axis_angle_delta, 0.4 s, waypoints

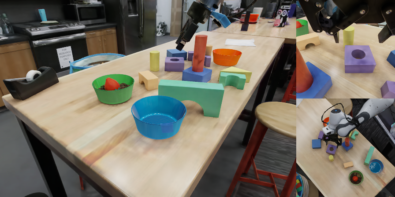R 621 -143 90, 35 32 -88, 67 -74 0, 88. Camera 152 423 262, 66 -58 -48, -66 -75 -1

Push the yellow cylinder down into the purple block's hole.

position: 4.5 6.3 3.1; rotation: -0.67 0.74 -0.02 25.3; gripper: 8.9
